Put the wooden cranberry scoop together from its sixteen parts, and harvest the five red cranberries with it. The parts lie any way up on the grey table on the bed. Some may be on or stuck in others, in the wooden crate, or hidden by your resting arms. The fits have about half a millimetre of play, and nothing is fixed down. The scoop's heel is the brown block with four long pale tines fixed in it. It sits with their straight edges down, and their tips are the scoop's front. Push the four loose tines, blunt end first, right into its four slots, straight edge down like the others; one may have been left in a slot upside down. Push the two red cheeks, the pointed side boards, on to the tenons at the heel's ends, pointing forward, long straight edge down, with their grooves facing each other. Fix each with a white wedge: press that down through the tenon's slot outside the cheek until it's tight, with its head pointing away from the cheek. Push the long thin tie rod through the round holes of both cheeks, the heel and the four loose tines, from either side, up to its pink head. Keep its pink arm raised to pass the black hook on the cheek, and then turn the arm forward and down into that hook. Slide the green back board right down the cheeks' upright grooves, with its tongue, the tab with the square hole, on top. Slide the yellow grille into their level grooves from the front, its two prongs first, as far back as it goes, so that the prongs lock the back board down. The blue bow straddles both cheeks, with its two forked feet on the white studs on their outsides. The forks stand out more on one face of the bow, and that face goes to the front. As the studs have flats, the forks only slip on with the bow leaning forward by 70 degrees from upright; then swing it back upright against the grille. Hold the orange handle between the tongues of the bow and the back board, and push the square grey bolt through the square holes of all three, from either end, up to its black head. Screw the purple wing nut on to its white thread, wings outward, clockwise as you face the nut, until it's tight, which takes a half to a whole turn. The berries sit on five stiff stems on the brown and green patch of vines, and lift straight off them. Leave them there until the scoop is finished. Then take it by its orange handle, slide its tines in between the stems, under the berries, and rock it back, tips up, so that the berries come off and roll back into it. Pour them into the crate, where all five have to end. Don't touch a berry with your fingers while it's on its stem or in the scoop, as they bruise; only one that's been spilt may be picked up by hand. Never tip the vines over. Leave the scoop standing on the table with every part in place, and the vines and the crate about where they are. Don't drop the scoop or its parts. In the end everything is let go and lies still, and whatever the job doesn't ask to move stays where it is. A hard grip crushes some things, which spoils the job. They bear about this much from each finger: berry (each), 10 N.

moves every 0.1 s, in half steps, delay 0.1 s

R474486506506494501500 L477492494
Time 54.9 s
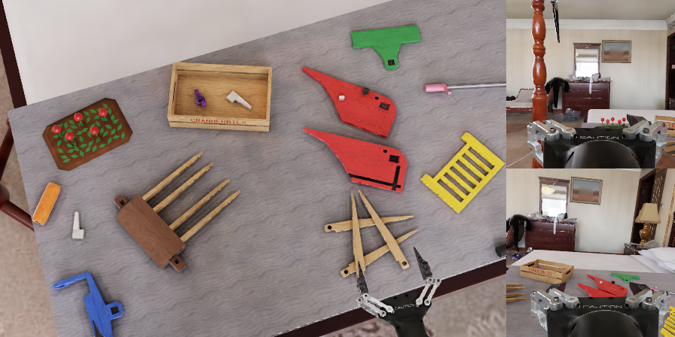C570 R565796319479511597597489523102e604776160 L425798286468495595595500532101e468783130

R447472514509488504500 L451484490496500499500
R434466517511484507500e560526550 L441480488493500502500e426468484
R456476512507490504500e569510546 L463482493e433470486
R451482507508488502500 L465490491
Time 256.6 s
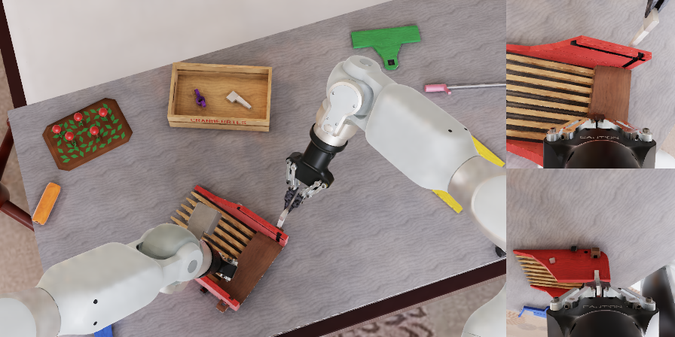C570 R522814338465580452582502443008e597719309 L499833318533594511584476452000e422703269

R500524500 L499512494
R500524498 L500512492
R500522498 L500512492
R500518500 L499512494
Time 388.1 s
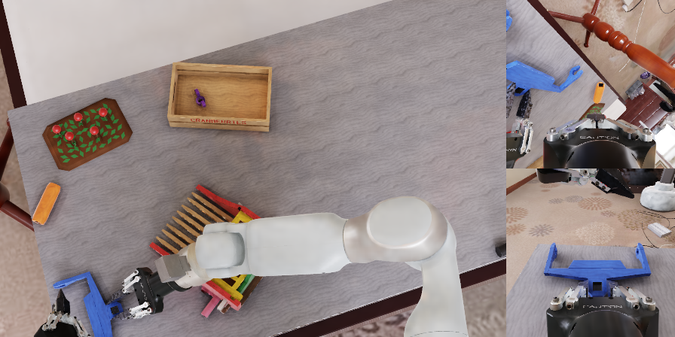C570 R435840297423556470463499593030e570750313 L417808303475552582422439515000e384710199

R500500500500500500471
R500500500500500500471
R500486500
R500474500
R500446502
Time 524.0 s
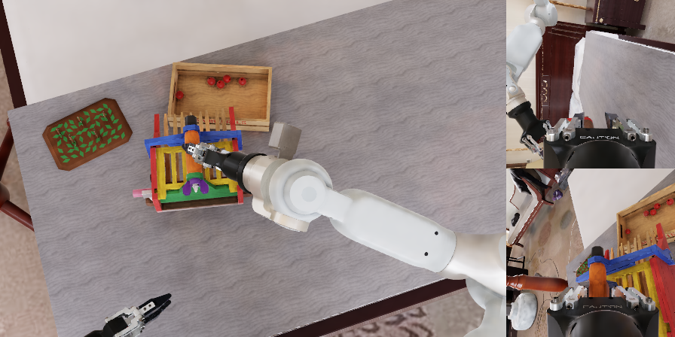C570 R475792361436560548570571505027e606768299 L468801297579522557486597482036e382735185

R474542436510484500490e510534478
R476546439510484500490e508538475
R478544447508486502490
R480538456508490502490
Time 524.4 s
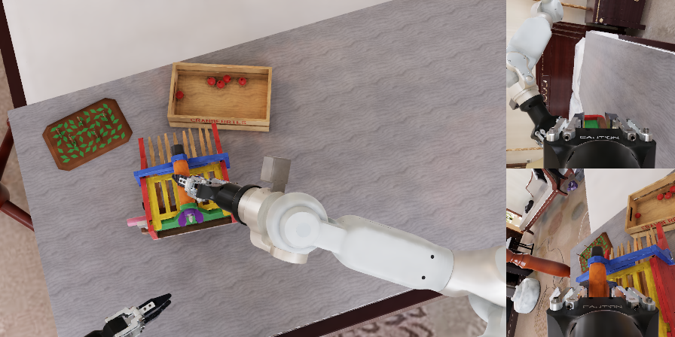C570 R471800350430555545568571517027e608773295 L468801297579522557486597482036e382735185

R486534464506492499490
R492522475502494500490
R495520486
R498522493
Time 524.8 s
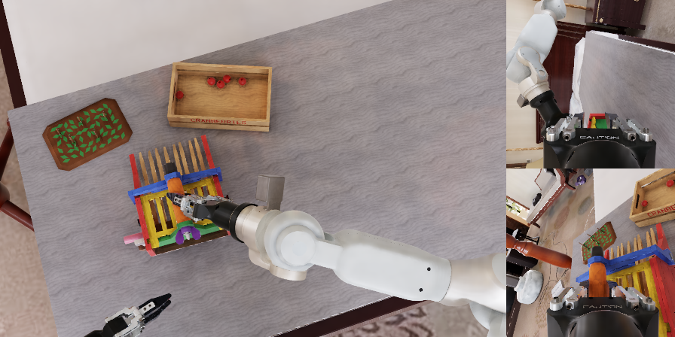C570 R469804346428554544567571522027e609776293 L468801297579522557486597482036e382735185

R499526494
R499522496
R499518498
R499518496
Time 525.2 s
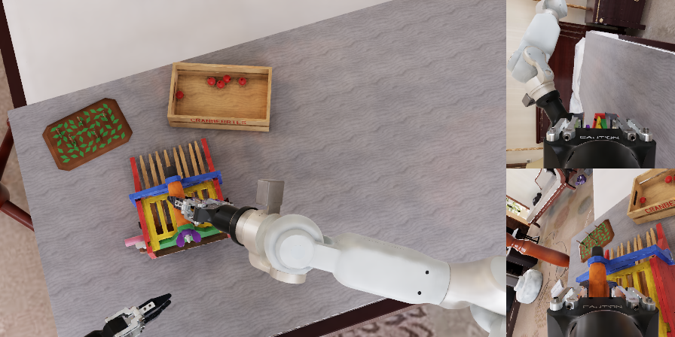C570 R469808346428554544567571522027e609777292 L468801297579522557486597482036e382735185

R497518495502498500490
R497518495
R499512496
R500506498
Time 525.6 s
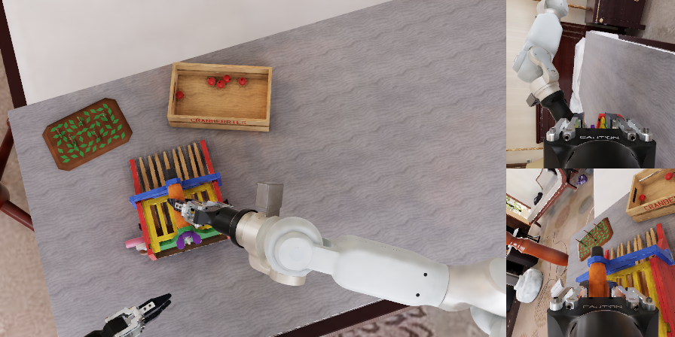C570 R468811345428554544567571523027e609778291 L468801297579522557486597482036e382735185

hold
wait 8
R499506498
R499512498498500501490
R500512498
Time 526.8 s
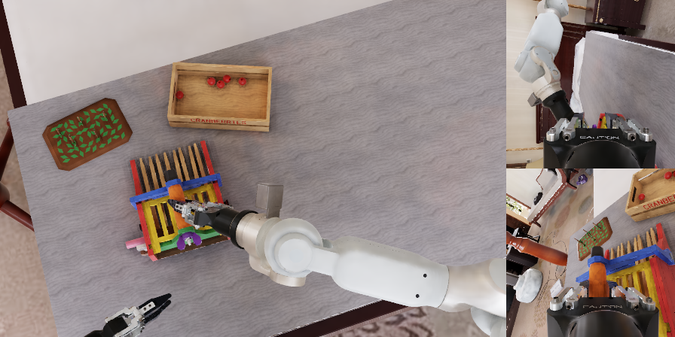C570 R468812345428553544566571523027e610778291 L468801297579522557486597482036e382735185

R502512500496498499490
R500514500
R500510502
R500506500
